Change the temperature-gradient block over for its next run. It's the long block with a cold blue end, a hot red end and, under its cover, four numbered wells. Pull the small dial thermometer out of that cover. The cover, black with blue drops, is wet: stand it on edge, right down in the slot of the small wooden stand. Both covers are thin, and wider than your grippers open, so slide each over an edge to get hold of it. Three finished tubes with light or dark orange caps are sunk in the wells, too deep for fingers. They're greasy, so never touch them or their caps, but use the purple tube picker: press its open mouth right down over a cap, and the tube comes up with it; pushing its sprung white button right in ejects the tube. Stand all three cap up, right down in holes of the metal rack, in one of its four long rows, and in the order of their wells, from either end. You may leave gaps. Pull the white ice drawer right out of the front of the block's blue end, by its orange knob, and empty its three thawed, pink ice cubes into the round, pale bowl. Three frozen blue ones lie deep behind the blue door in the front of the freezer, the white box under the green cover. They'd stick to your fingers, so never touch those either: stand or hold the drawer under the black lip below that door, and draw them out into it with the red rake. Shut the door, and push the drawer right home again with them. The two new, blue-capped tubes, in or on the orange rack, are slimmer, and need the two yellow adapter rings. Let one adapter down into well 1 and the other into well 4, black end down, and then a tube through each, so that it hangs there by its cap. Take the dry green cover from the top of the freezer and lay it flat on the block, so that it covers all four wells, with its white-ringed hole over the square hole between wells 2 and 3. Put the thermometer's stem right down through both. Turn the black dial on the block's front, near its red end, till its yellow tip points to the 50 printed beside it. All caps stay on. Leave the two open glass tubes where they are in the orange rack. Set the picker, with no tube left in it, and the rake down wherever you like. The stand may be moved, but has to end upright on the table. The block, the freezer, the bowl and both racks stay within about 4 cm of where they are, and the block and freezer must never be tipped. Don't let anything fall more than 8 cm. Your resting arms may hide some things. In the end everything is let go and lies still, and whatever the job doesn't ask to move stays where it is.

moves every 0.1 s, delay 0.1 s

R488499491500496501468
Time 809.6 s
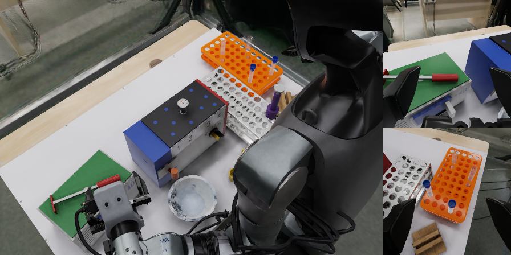C557 R563647409426558534543502590082e600638355 L462649313463522590592498538082e525645283

R476498482500492503468
R469497476501489504481
R467497475501488504500e502500494
R466497474501488503500e503499496
R465496473500487504500
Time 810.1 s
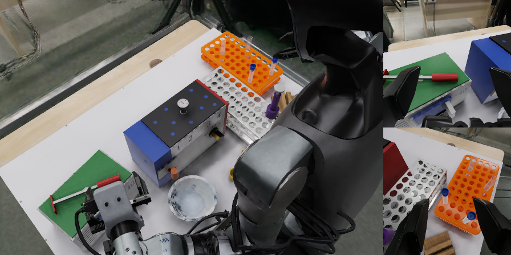C557 R554647402421556526533502595051e598639353 L462649313463522590592498538082e525645283

R463496472500487505500
R464496472500487505500
R464496473500488505500
R465496474501488505500
R465496473501488504500
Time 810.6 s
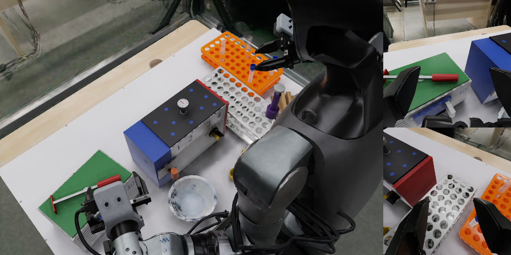C557 R539646391414551511515504599051e596640352 L462649313463522590592498538082e525645283

R466496474501488504500
R466496473501488504500
R465497473500488504500
R466497473501488504500
R466498473500487504500
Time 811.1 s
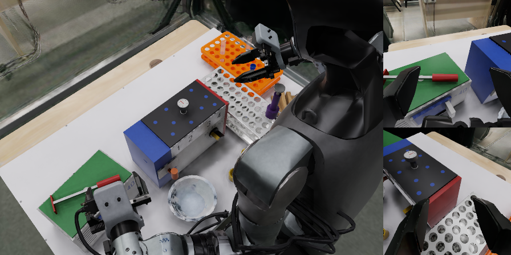C557 R526645380411545496498504600051e591641352 L462649313463522590592498538082e525645283

R466498472500487504500
R468497474501488504500
R478498481501492503500
R482498484500493502500
R483498485500493502500
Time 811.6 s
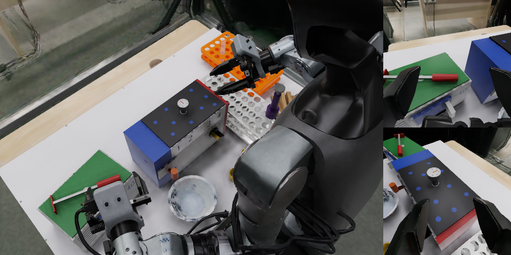C557 R515645371410541484483503599051e585642354 L462649313463522590592498538082e525645283

R482497485500493503500
R485498487500494503500
R487497489501495502500
R489496490501496502500
R489496491501496502500
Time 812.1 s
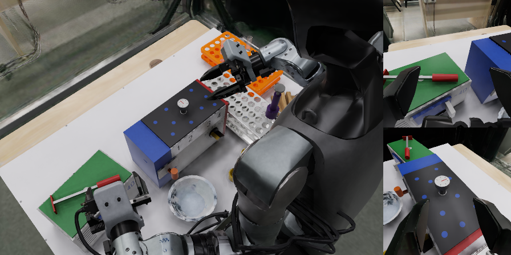C557 R510645368411540478477502597051e582642354 L462649313463522590592498538082e525645283

R490497491500497502500
R490496492500496502500
R491496492500497502500
R493496494500497502500
R495497495
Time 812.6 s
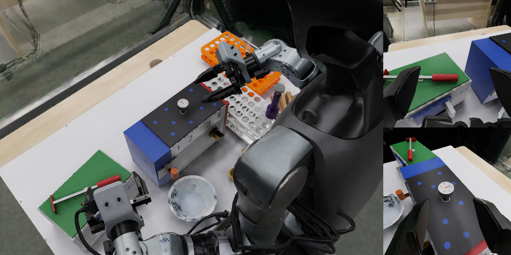C557 R507645366411539475474502596051e580642355 L462649313463523590592498538082e525645283

R496496496
R497496496
R497496496
R497496496
R497496496
R497496496
R497496496
R497496496
R497496496
R497496496
R497496496
R497497497
R498497498
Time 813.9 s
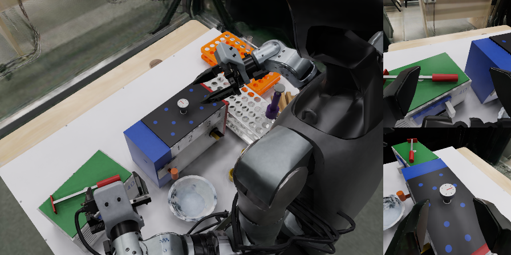C557 R506644365411539475473501596051e579642354 L462649313463523590592498538082e525645283

R499498499
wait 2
R493506497
R487511495
R487512495
R489510496
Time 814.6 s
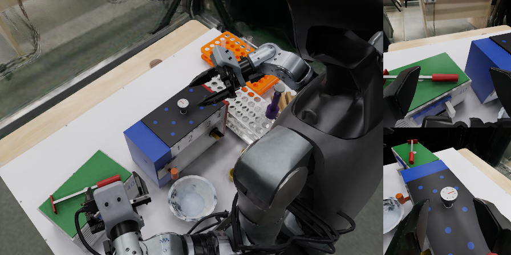C557 R504646364411538474472501596051e578642354 L462649313463523590592498538082e525645283

R490509496
R490509497
R492508497
R495505498
R495504498
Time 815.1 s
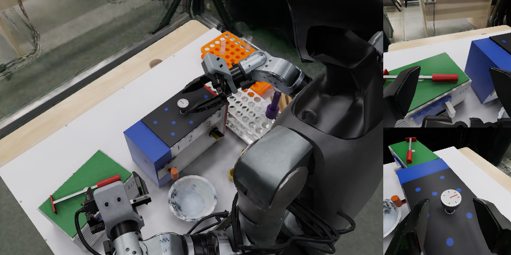C557 R500650362411538474472502596051e576642353 L462649313463523590592498538082e525645283

R493503498
R492503498
R492504498
R495503498
R497502498
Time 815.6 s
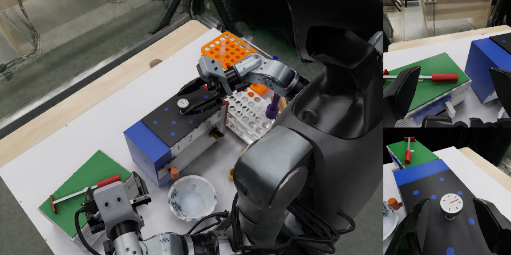C557 R497651362411538474472502596051e574642353 L462649313463523590592498538082e525645283

hold
hold
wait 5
R500500500500500500493
R500500500500500500493
R500500500500500500486
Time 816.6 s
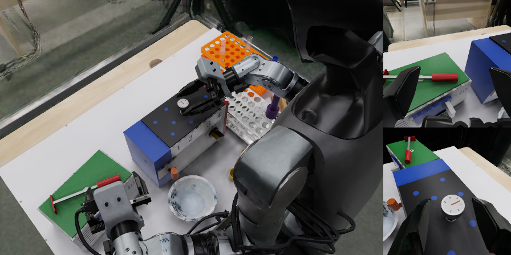C557 R497651361411538474472501596046e574642352 L462649313463523590592498538082e525645283

R500500501500500500486
R500500500500500500486
R500500500500500500486
R500500500500500500486
R500500500500500500486
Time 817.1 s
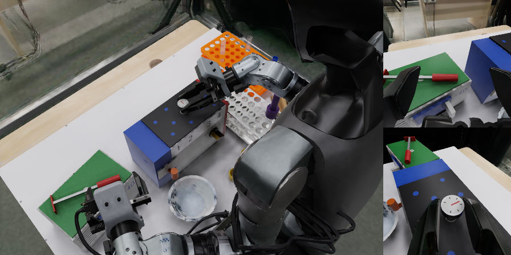C557 R497651361411538474472501596026e574642352 L462649313463523590592498538082e525645283

R500500500500500500493
R500500500500500500493
R500494500500500500493
R500489500
R501481500
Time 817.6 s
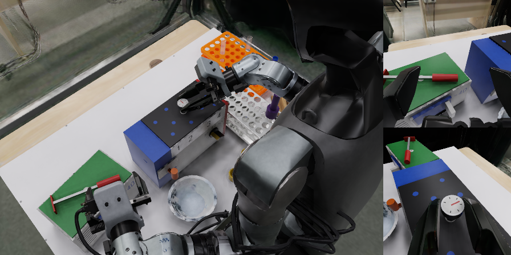C557 R496650362411538474472501596026e573642353 L462649313463523590592498538082e525645283

R501477500
R501475500
R501475500
R502470500
R502465500
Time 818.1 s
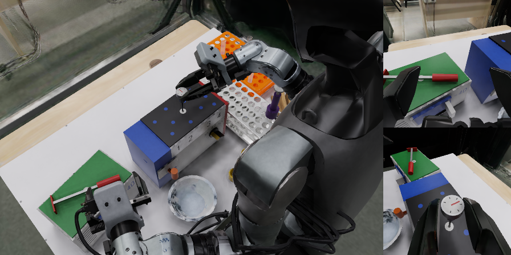C557 R496640362411538474472500596026e570641356 L462649313463523590592498538082e525645283

R511476512498501498490
R521491525496501497490
R521499527495501498490
R523497524496501499490
R527496524497501499490
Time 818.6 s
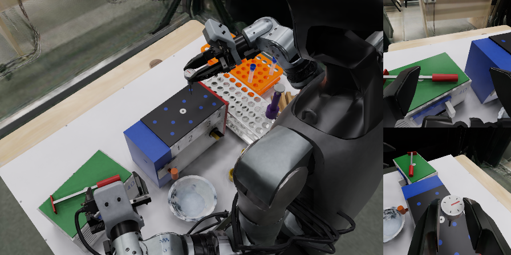C557 R501632368412539473472503596025e569638363 L462649313463523590592498538082e525645283

R531495527498502498490
R533496526498503499490
R534499526499505499490
R534501524499505500490
R533505524501506501490e534498501
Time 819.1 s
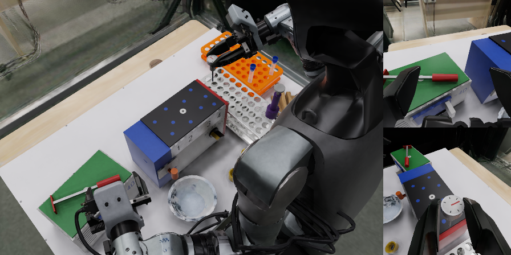C557 R514632379412542476476506597025e578638367 L462649313463523590592498538082e525645283

R533511523501507501490e537499495
R531512521501507502490
R528516520501508503490
R527521520503509503490
R525523517503509502490
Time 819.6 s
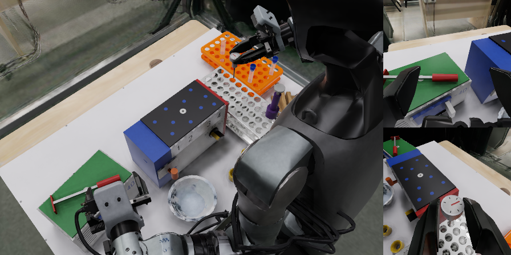C557 R527639386410541485486505599025e591638363 L462649313463523590592498538082e525645283

R517514513503506502490
R513513511502506502490e513498490
R512514509501506502490e512498490
R512516506501505501490
R508512505501504502490
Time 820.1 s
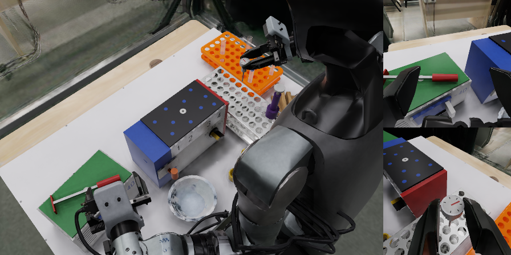C557 R533648391408540494495502600025e596639356 L462649313463523590592498538082e525645283

R508510505501503501490
R508509504500503500490
R509508505500503500490
R508508505500504500490
R509508505501504500490
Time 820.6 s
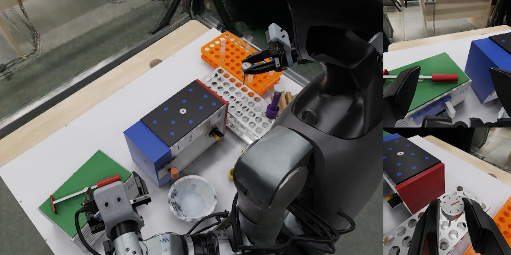C557 R535652391407538497498502600026e597639353 L462649313463523590592498538082e525645283

R508507505501503500490
R507505505
R506503504
R506501503
R506501503
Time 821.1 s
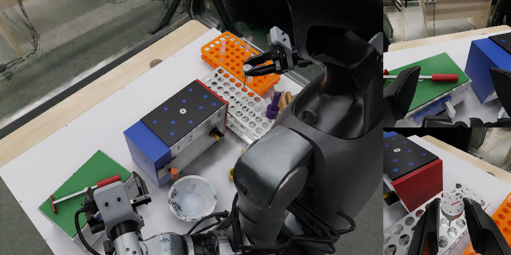C557 R536654392407537499499502600026e597640352 L462649313463523590592498538082e525645283

R506501503
R505501503
R505501503
R505501503
R505501503
R505501503
R505501503
R505501503
R503501502
R502501501
hold
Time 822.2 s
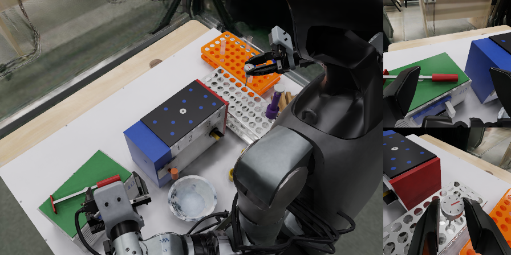C557 R537654392407537500501501600026e597640352 L462649313463523590592498538082e525645283

hold
R501507501
R500514502
R499520502
R498522500
R498523499
R498523499
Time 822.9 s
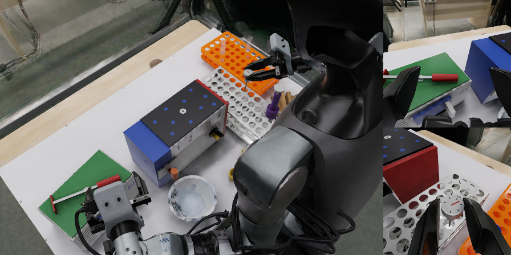C557 R537661393408538501502501600026e596640351 L462649313463523590592498538082e525645283

R498515499
R498513499
R498513498
R497511498
R498510498
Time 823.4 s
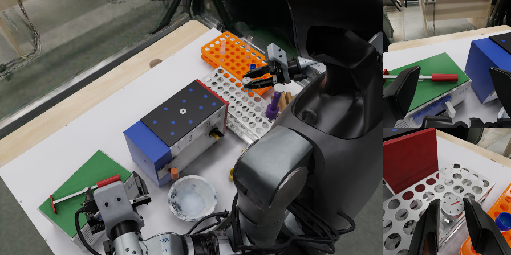C557 R537668393408538501502501600026e595640352 L462649313463523590592498538082e525645283

R498508499
R498509499
R497508499
R498508498
R498508498
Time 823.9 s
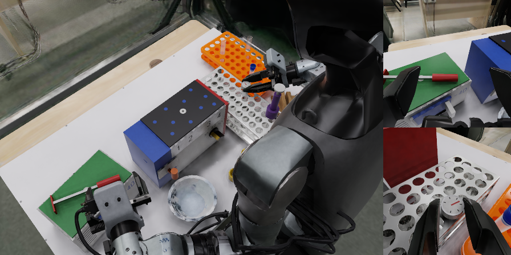C557 R537672393408538501502501600026e594641353 L462649313463523590592498538082e525645283

R497507498
R497504499
R498503498
R499502498499499500520
R499502498499500500520
